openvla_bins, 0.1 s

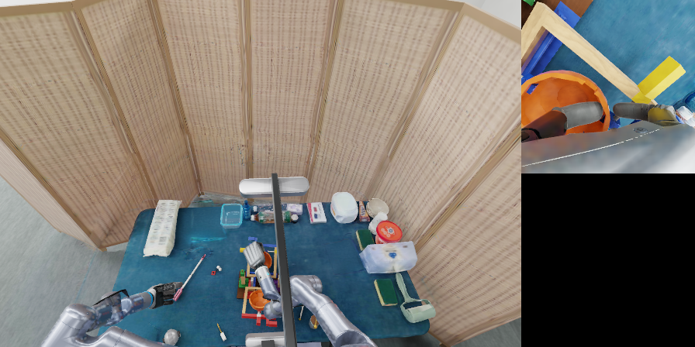R -24 383 1246, 3 36 93, -62 -72 30, 10, tips -9 103 111, -23 122 132, -28 81 85, -45 83 78, -63 85 73. L -318 447 1061, 84 -30 44, -34 34 88, 22, tips -5 93 118, 14 118 146, 16 84 79, 34 90 74, 51 88 66. Camera 1247, 0 -69 -72

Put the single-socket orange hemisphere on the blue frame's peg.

128 127 127 128 128 128 39 128 128 128 128 128 128 128 128 128 128 128 128 128 128 128 129 127 129 128 129 128 69 128 128 128 128 128 128 128 128 128 128 128 128 128 128 128
